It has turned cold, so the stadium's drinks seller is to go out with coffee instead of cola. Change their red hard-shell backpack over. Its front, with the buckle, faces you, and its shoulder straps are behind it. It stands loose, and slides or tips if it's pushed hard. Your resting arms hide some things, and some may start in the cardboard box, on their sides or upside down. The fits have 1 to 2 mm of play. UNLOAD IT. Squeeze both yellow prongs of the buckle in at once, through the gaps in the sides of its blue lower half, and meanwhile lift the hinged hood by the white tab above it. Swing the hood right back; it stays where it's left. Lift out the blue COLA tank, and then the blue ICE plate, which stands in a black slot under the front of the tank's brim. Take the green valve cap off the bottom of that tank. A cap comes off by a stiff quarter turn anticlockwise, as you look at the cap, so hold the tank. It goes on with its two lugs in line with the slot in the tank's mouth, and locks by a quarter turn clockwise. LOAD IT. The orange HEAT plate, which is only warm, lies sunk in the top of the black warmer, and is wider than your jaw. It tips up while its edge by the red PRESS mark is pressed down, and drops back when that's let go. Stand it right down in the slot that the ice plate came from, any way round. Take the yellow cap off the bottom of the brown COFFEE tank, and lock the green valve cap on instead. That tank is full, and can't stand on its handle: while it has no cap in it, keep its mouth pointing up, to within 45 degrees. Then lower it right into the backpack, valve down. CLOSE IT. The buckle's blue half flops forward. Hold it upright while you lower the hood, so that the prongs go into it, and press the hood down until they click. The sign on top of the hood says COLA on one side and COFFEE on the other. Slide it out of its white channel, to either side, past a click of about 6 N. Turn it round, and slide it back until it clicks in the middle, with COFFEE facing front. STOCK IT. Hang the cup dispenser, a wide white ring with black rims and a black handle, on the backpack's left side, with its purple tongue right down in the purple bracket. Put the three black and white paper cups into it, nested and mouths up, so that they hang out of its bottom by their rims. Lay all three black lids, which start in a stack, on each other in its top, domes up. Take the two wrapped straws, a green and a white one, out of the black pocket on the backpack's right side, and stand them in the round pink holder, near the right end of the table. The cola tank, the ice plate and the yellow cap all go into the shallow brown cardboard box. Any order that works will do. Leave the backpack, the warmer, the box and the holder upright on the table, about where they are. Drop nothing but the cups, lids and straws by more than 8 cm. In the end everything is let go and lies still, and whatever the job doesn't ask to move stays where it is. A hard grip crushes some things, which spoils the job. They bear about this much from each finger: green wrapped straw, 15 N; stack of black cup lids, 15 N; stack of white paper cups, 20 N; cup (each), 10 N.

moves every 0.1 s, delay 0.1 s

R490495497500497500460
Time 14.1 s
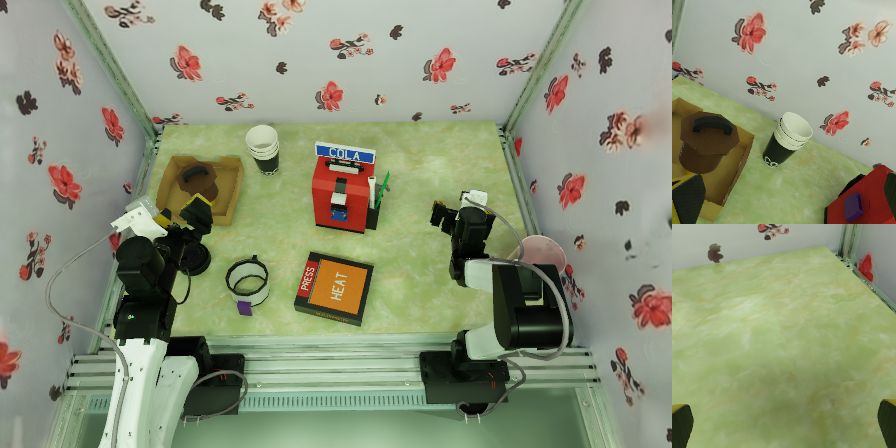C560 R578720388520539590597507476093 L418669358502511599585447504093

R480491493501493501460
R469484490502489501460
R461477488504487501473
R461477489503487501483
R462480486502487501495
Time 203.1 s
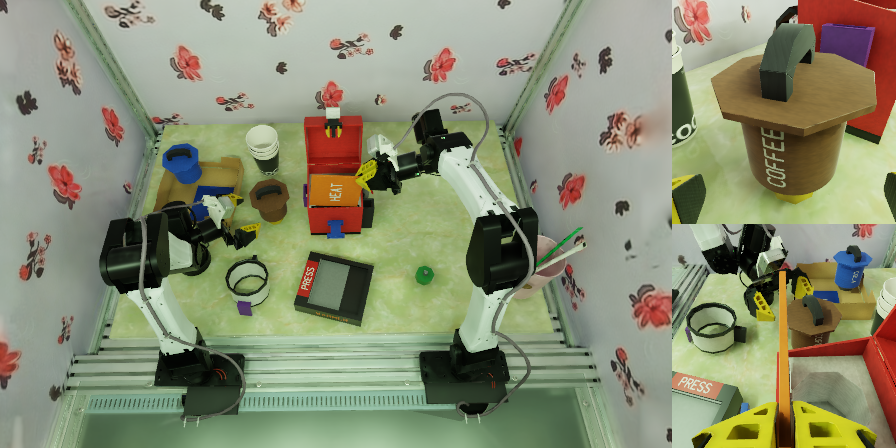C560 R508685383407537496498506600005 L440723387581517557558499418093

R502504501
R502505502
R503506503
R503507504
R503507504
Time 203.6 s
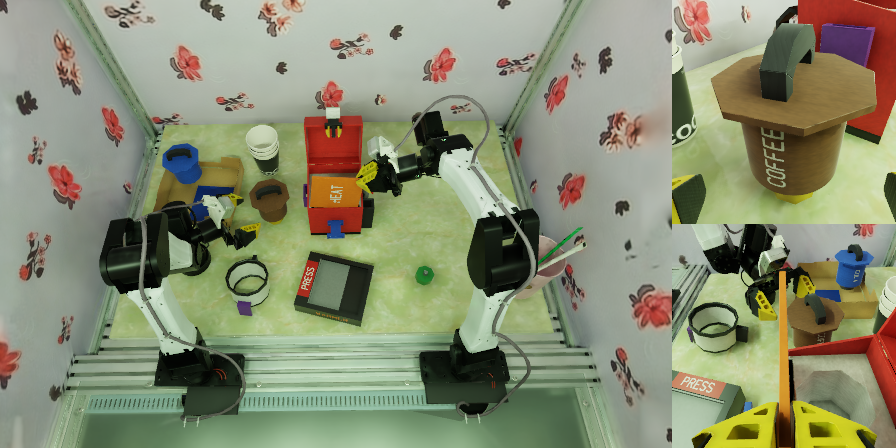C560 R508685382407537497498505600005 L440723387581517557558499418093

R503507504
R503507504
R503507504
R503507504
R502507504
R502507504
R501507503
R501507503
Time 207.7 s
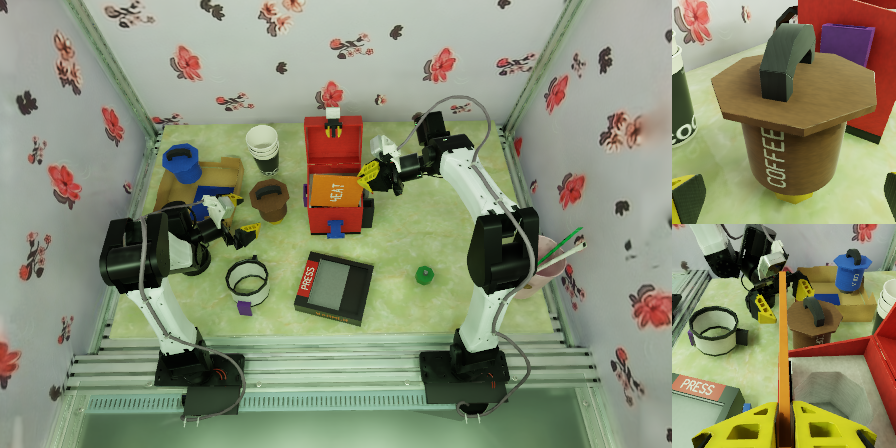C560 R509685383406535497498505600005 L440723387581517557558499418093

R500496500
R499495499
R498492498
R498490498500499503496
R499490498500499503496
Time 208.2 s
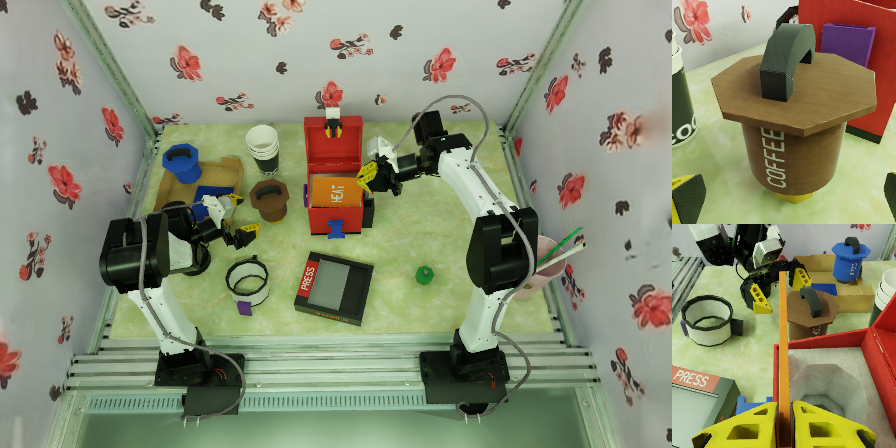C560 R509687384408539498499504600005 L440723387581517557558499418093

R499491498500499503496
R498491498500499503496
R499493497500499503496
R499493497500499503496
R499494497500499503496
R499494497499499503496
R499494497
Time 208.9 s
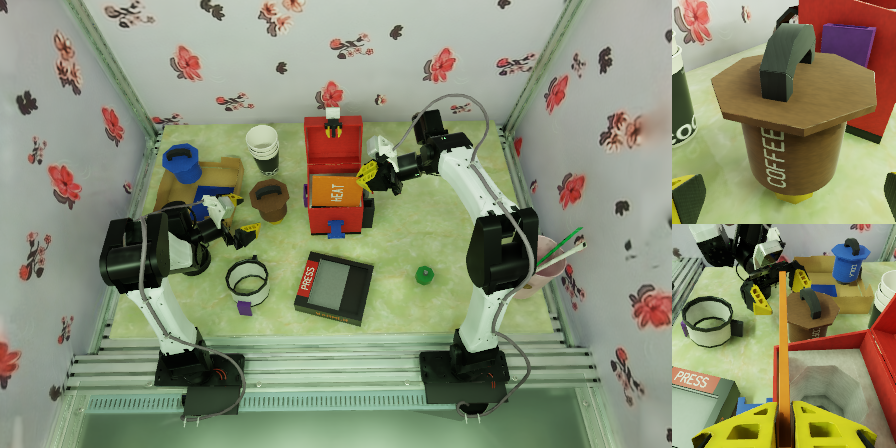C560 R509686383408539498499504600005 L440723387581517557558499418093

R499495498
R499496498
R499496498
R500497499
hold
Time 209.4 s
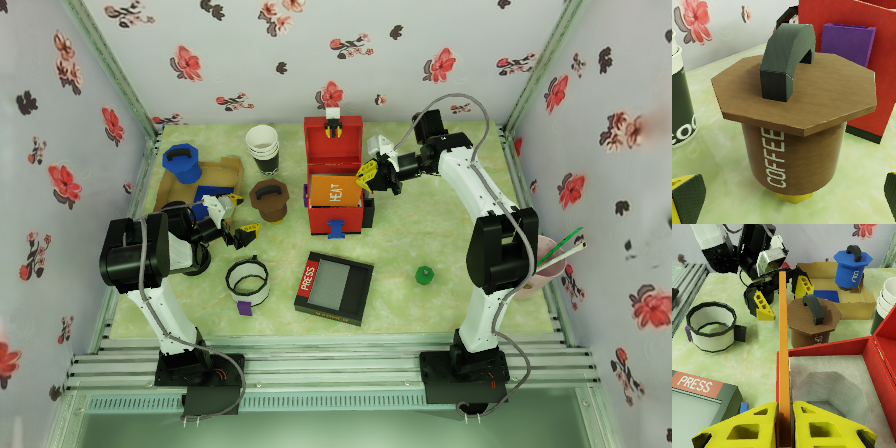C560 R508685383407537497498504600005 L440723387581517557558499418093

hold
hold
R500499500502500499496
R501500501504500499496
R501500500504500500496
R501500500503500499496
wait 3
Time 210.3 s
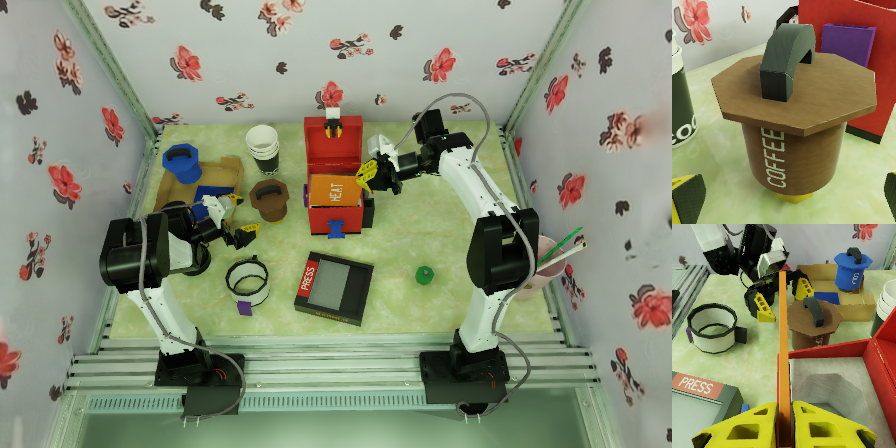C560 R508684383407536497498504600005 L440723387581517557558499418093

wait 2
R500502501
R500503501
R500504501
R500503501
R500503501
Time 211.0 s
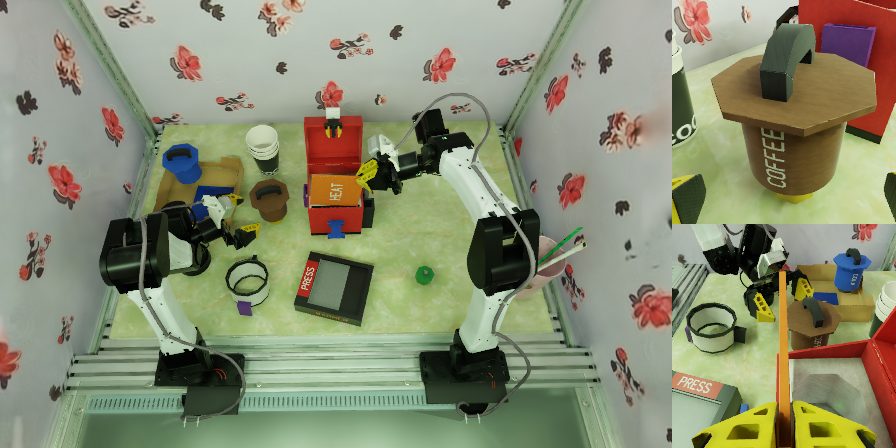C560 R508684383407537497498503600005 L440723387581517557558499418093

R500503500
R500502500
hold
hold
hold
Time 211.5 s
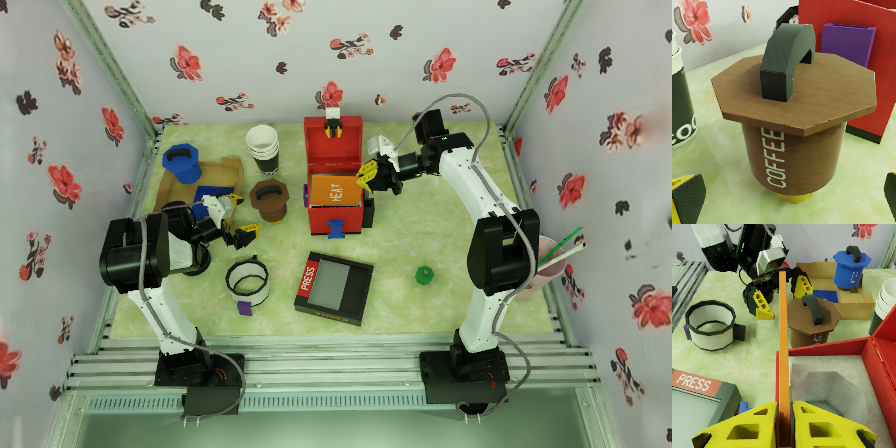C560 R509684383407537497498502600005 L440723387581517557558499418093

R499501501
R499502502
R500503502
R500504502498499500496
R500505503
R500505504
R500506504497500500496
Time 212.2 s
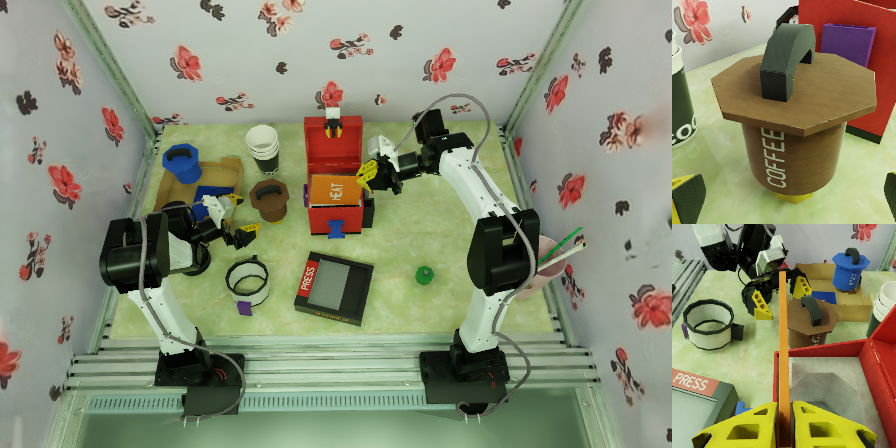C560 R508684383407537498497500600005 L440723387581517557558499418093

R500506505496500500496
R499508505495500500496
R499509505495500500496
R499509505495500500496
R499509505495500500496
R499509505495500500496
R499509505495500500496
R499508504495500500496
R500506502496500500496
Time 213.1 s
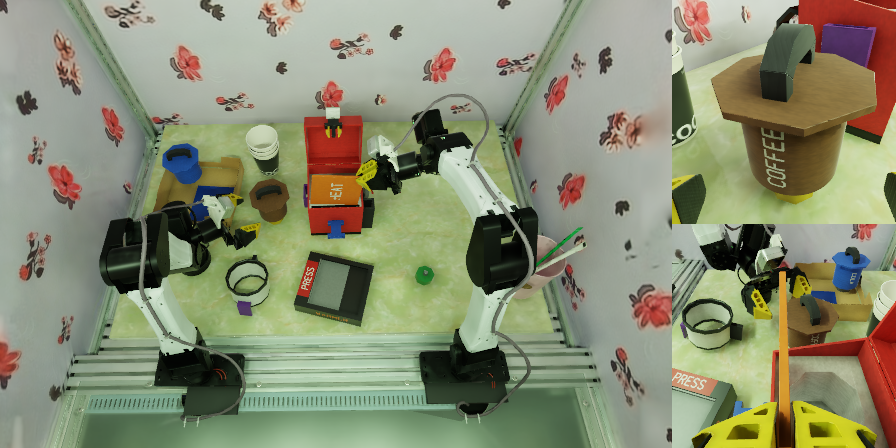C560 R508685384407537497497501600005 L440723387581517557558499418093

R500506500496500500496
R501506500497500499496
R501506499
R500506499
R500505499
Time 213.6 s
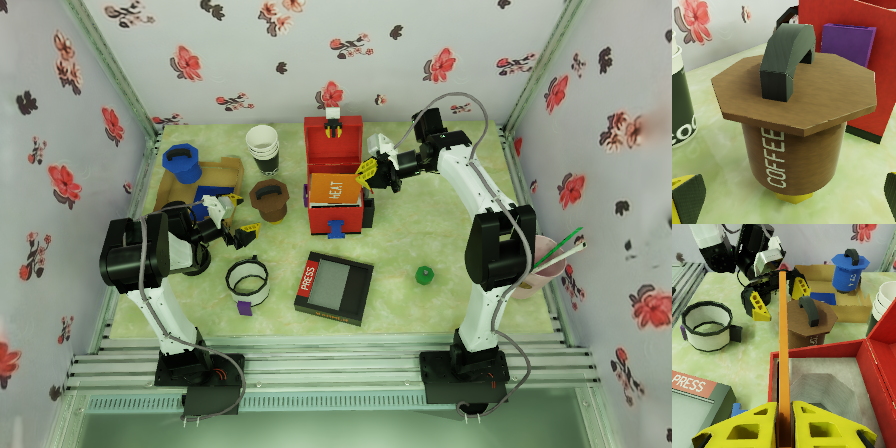C560 R508685385407536497497502600005 L440723387581517557558499418093

R500505499
R500505499
R500505499
R500505499
R501505499
R501505498497501499496
R502505497497501500496
R502505495497501500496
R503505492497501501496
R503505491497501500496
R503505489497501499496
R503505489497501497496
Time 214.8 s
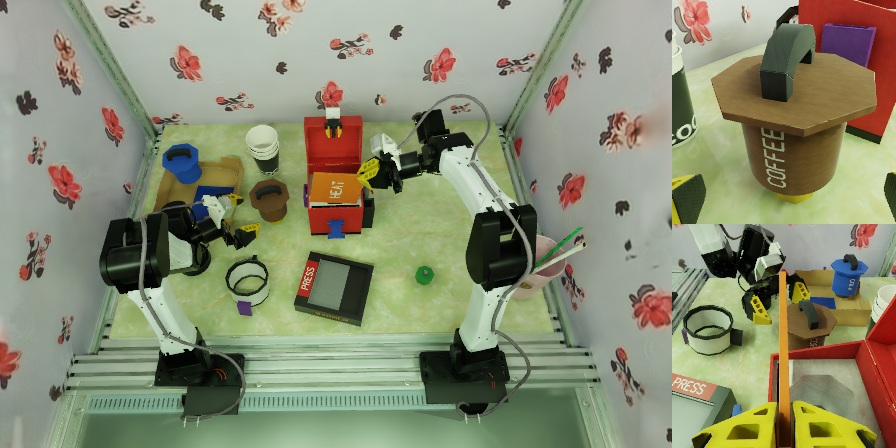C560 R509685385406533497497502600005 L440723387581517557558499418093

R503505488497501497496
R502505487496501497496
R502505486496501497496
R502505486496502497496
R502505485495502497496
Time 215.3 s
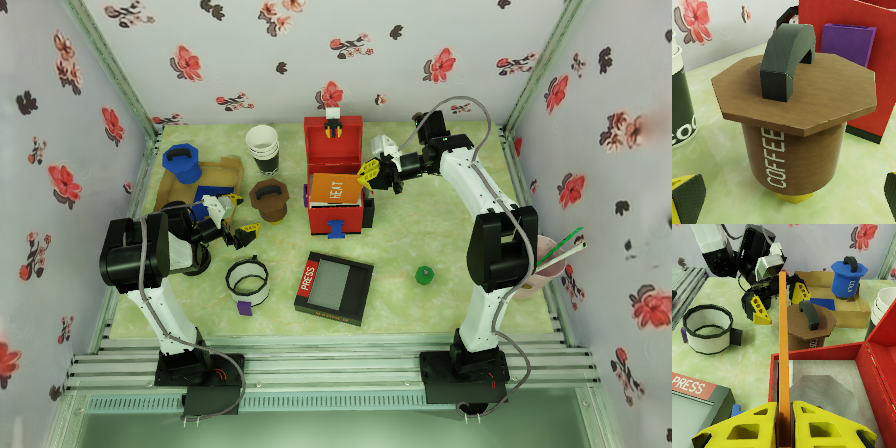C560 R509685384406533497497499600005 L440723387581517557558499418093

R502505486494502497496
R502505487493502496496
R502506490493502496496
R502507492493502496496
R502508494493502496496
R502509497493502496496
R502509496493502496496
R502509496493502496496
R502509496493502496496
R502509496493502496496
R502509496493502496496
R502509496493502496496
R502508496493502496496
R502508496493502496496
R501504503489501497496
R499500510485501497496
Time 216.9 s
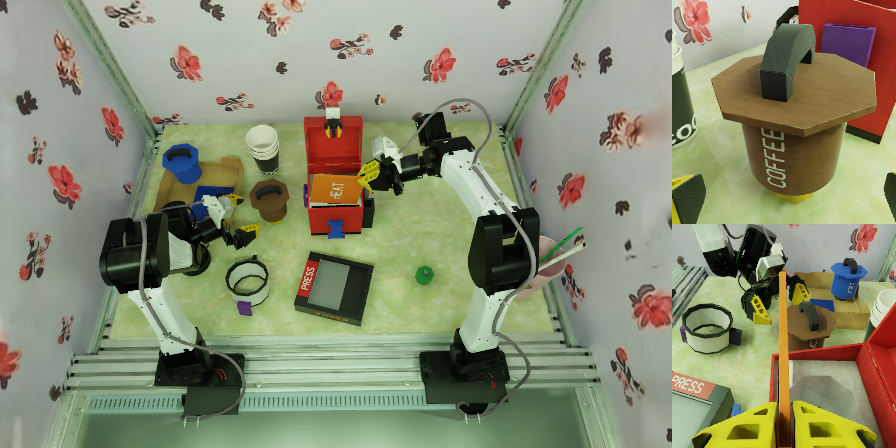C560 R509685384406533497497500600005 L440723387581517557558499418093

R499498517480501497496
R499497520480501498496
R500498520481501499496
R500499518482500500496
R501500514484500500496
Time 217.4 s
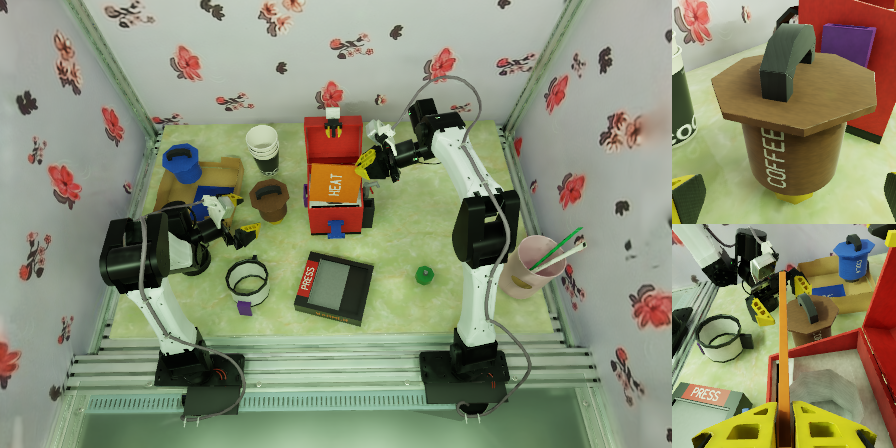C560 R508686393407535487498531595005 L440723387581517557558499418093

R501501512487500501496
R502502507492500502496
R502503504496500501496
R501503500
R500503498
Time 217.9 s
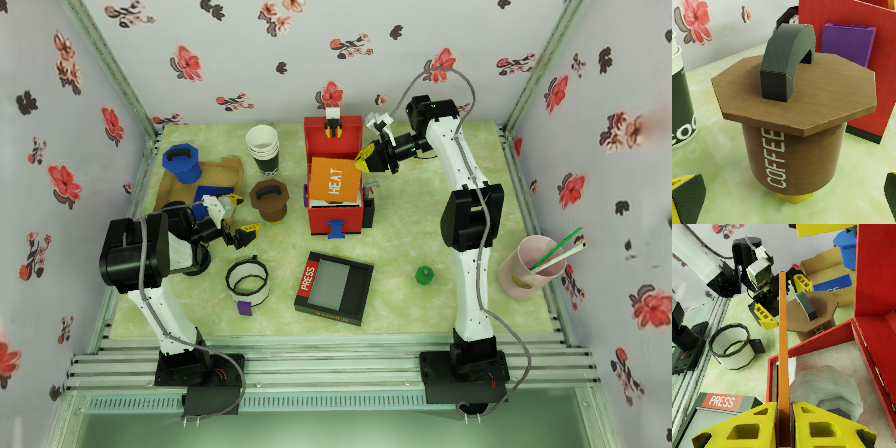C560 R508687396407532484499541591005 L440723387581517557558499418093

R500503495
R501503493
R502502491
R500501490505499497496
R499499490507498497496
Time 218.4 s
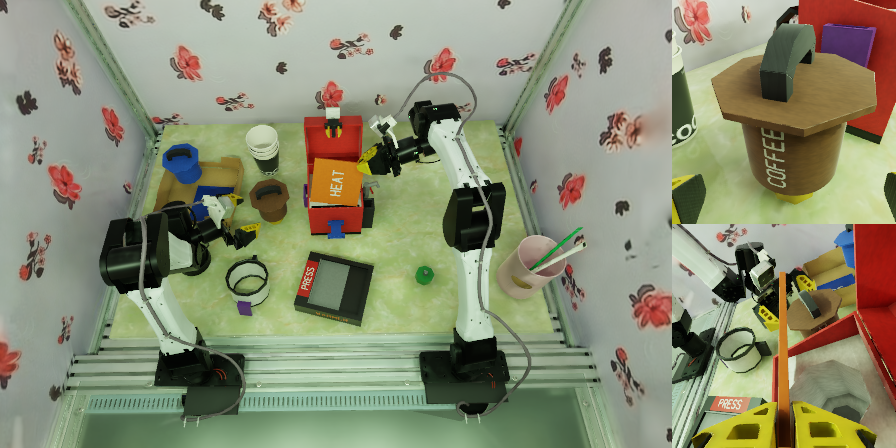C560 R509689394405528484499547588005 L440723387581517557558499418093

R498496490508498497496
R498496489507498497496
R499497488506499496496
R498497487506499496496
R498497486506499496496
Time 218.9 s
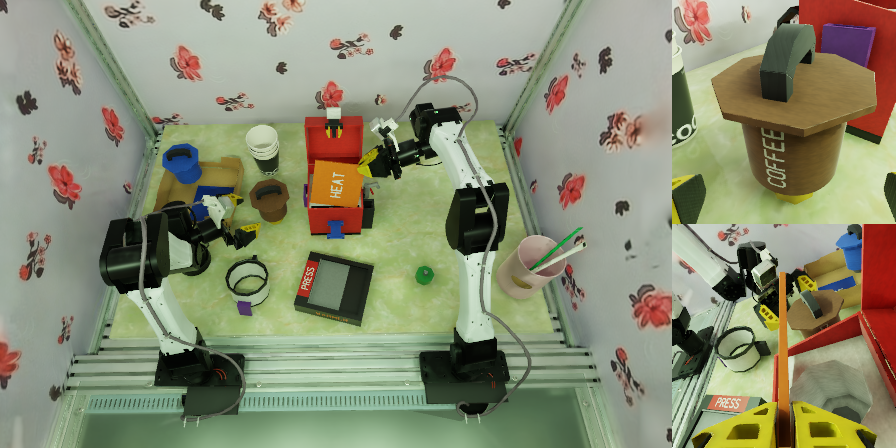C560 R510688393405528485498541591005 L440723387581517557558499418093

R498498488504499496496
R498498489502499496496
R498498490501499495496
R498498490501499495496
R498498490501499495496
R498498490501499495496
R498498490501499495496
R498498490501499495496
R500499491503500497496
R501499492505501498496
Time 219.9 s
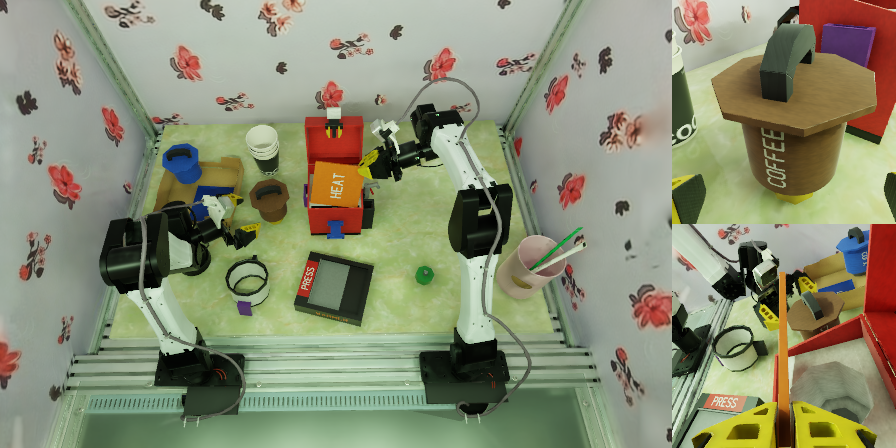C560 R510688392405528486498538592005 L440723387581517557558499418093

R501500491508501497496
R501501492509501497496
R501502492510501496496
R501502491512501496496
R501502490513501496496
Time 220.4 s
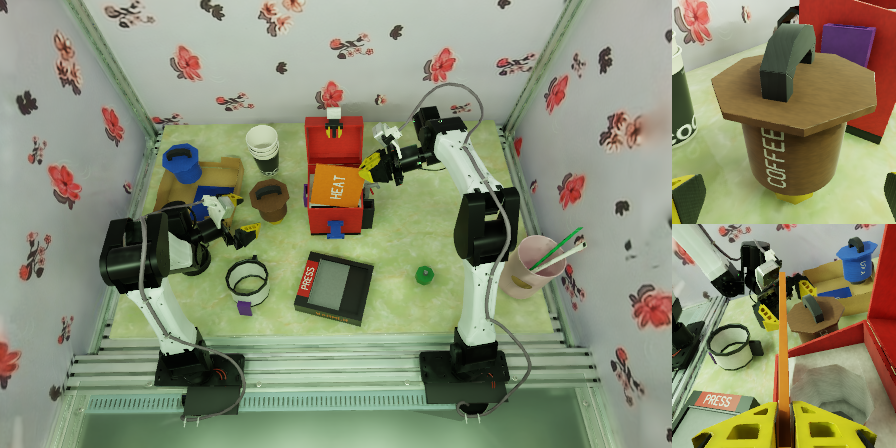C560 R510688389404527489497528596005 L440723387581517557558499418093

R501502489515501496496
R501502488515501495496
R501502488516501495496
R501502489515501495496
R500501489515501495496
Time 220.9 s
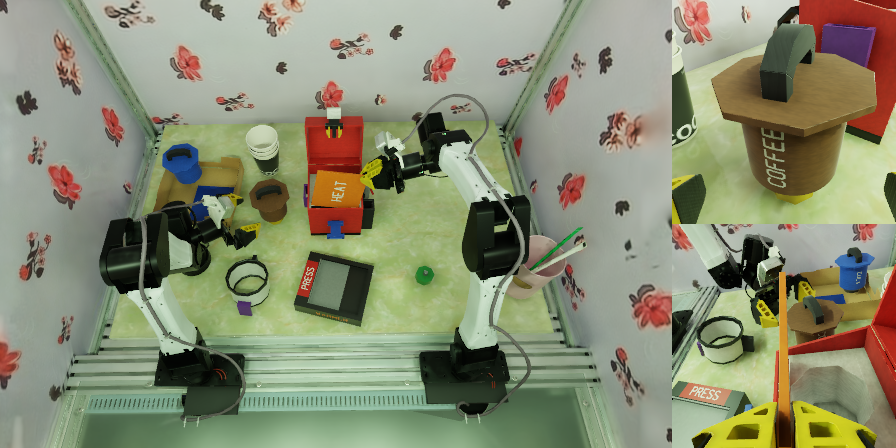C560 R511688386404529493497515599005 L440723387581517557558499418093

R500500492511501493496
R500498495509501492496
R498497497507501491496
R496496497506501490496
R494498497506501488496
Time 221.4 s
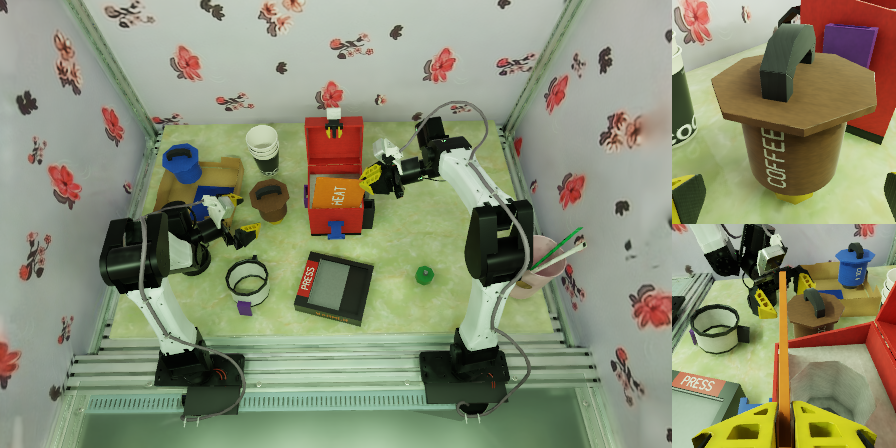C560 R510690384406534494497510599005 L440723387581517557558499418093

R493499497506501487496
R496498498506501490496
R497498499505501491496
R497498499505501493496
R498500499505501494496
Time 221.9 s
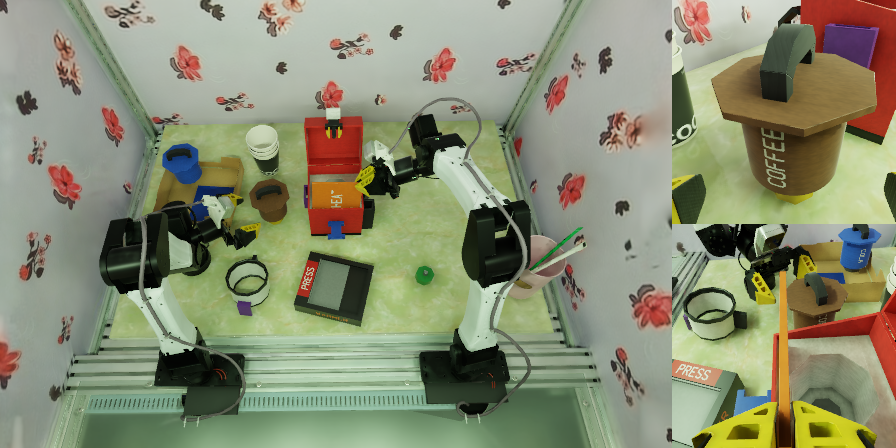C560 R508692384410543494498509600005 L440723387581517557558499418093

R499501500504501496496
R499500500504501497496
R499500499504501497496
R499500500504501497496
R499500500504501497496
R499505498504501497496
R499511497504501497496
R499518497504500497496
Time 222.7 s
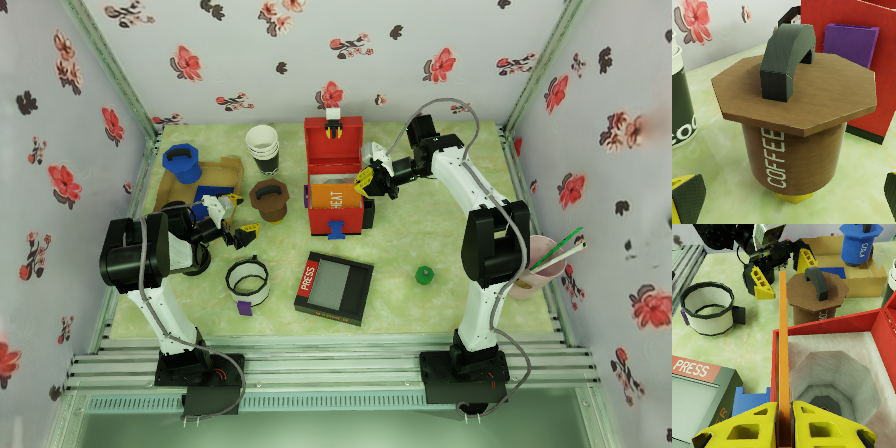C560 R508694384410544495498507600005 L440723387581517557558499418093

R499521498503500498496
R500520498502501498496
R500514499
R500509500
R500506500
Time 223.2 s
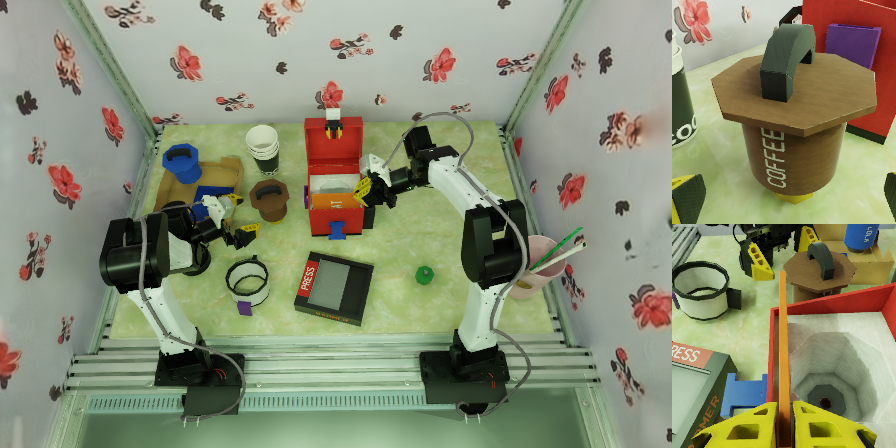C560 R507702383412547496498505600005 L440723387581517557558499418093

R500506500
R501507501
R501506501
R501507501
R500506500
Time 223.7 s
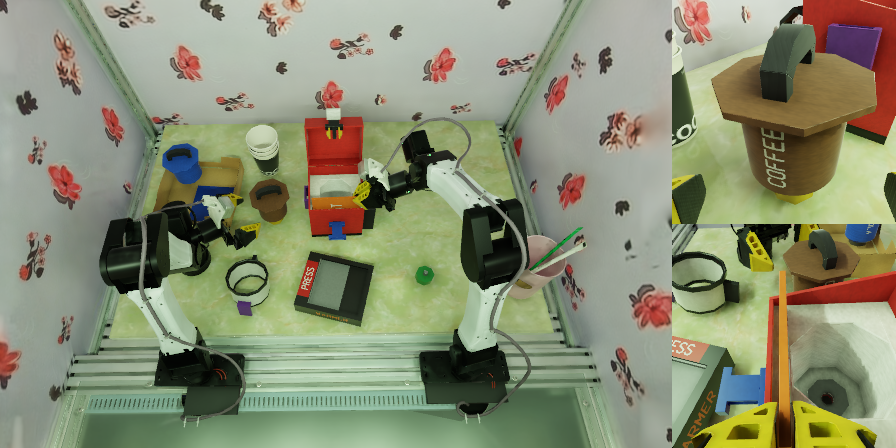C560 R507706382412547496498504600005 L440723387581517557558499418093

R500504500
hold
hold
R500498501
R500497501
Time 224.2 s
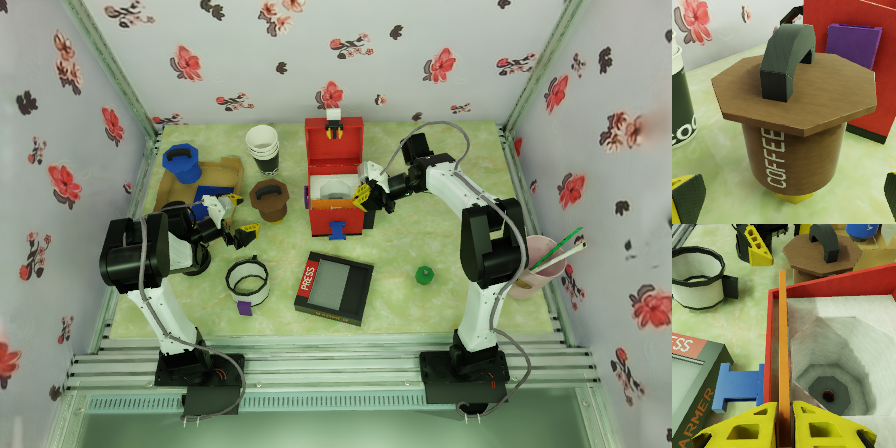C560 R507707382412548496498504600005 L440723387581517557558499418093

R500497500
R499497500
R499497500
R499496500
R499496500
R499496500
R499496500
R499496500
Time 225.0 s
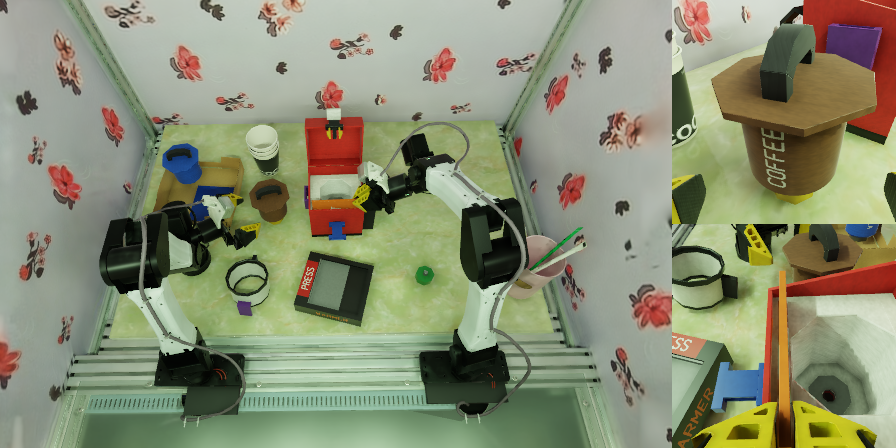C560 R507707382412547496498505600005 L440723387581517557558499418093

R499496500
R499496500
R499496499
R499496499
R499496499
R499497499
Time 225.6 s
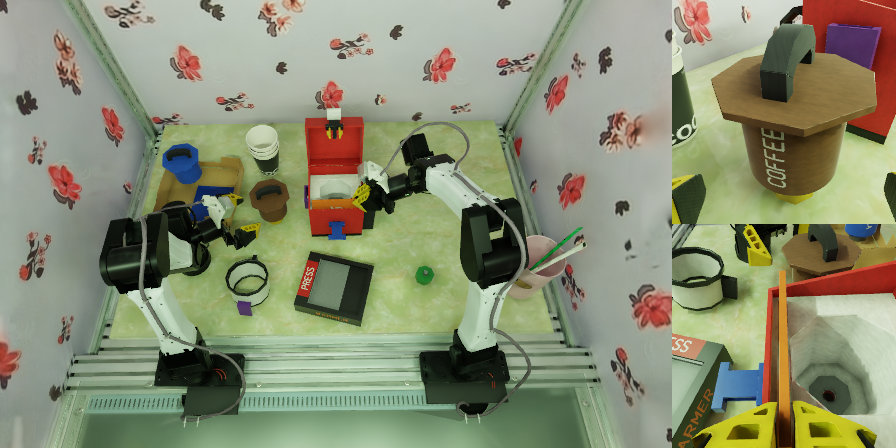C560 R507707383412547496499505600005 L440723387581517557558499418093

R499497499
R499497499
R499497499
R499497499
R499497499
R499497499
R500499499500500500518
R500501499499500500518
R501502500501500499514
R503505502503500496500
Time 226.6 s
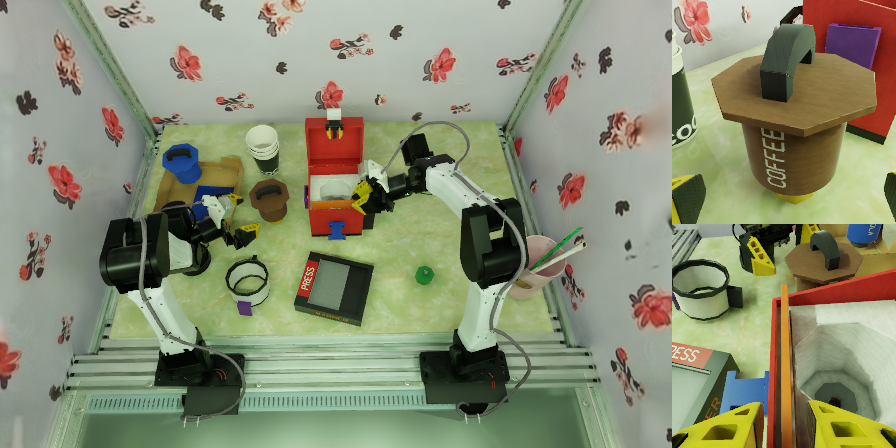C560 R506705382410543494498510599021 L440723387581517557558499418093

R503507503504500495500
R504508504505500495500
R504508504505500495500
R504508504505500495500
R504508504505500495500
R503507504504500495500
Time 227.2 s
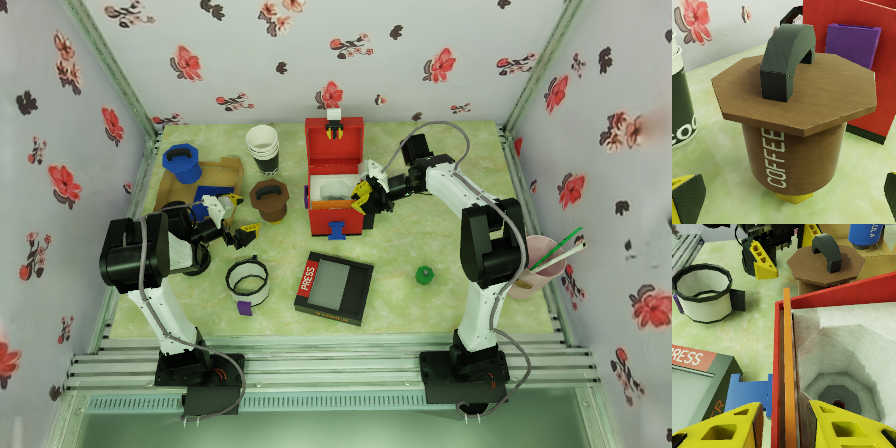C560 R507706382411545495498509600021 L440723387581517557558499418093

R502505503503501496500
R501503503502501498500
R501502502
R501502502
R501502502
R501502502
R501502501
R501502501
R501502501
R501502501
R512496501 L505501503
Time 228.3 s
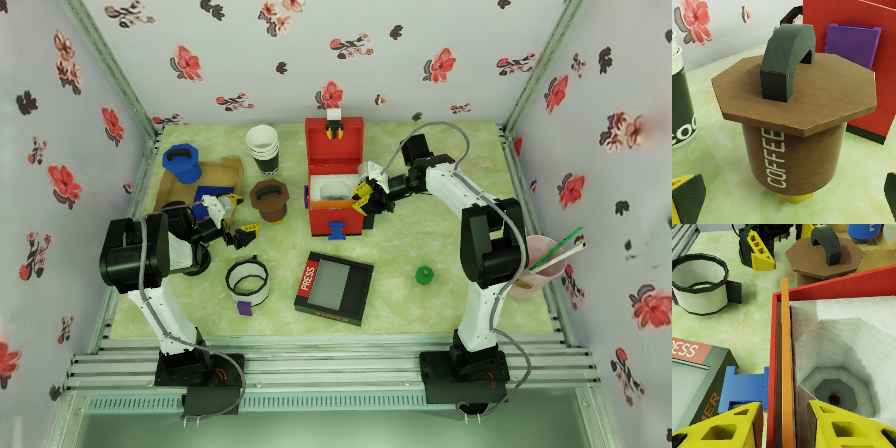C560 R507707382411546495498507600021 L440723387581517557558499418093

R523490501 L509502506
R533484502 L516504511501499501500
R537479502 L521505515
R525477498 L517506515
R508480493499496504500 L514506517501497500500
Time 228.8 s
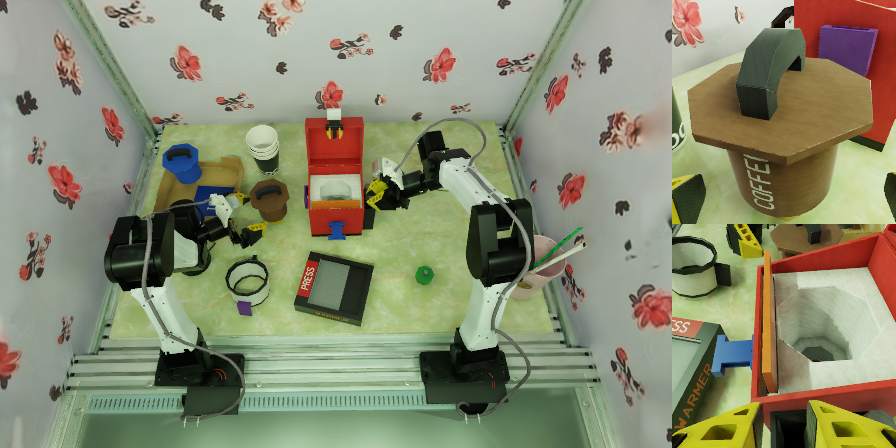C560 R519705385414551500503505600021 L446724388581518555556500417093

R499484491498495505500 L512506518501496500500
R496486493498496505500 L513505518
R495485495499497505500 L509504514
R495486496499497506500 L507503513
R495486497499498506500 L506504512
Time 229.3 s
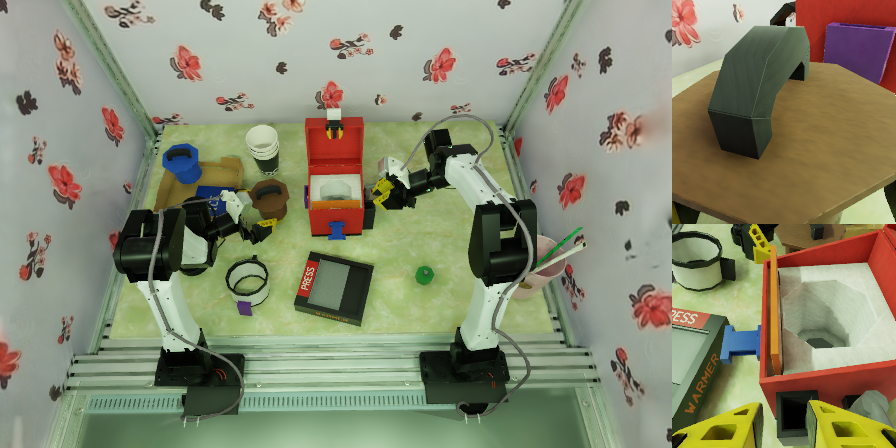C560 R520704383414552498501505600021 L450725392580518557558500418093

R494487498499498506500 L508505512
R494489497498498506500 L509505512
R496492498498499505500 L509505512
R497496499499499504500 L508504512
L506504510
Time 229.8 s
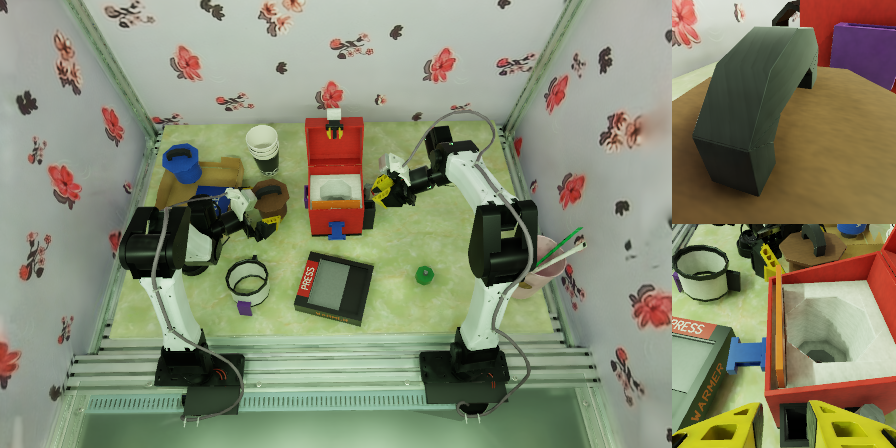C560 R519700383412547497499506600021 L453725394580518557558500418093

R499502500 L503504508
R500503500 L502504507
R501502500 L502504506
R500502500 L502503506
R500502500 L502503506
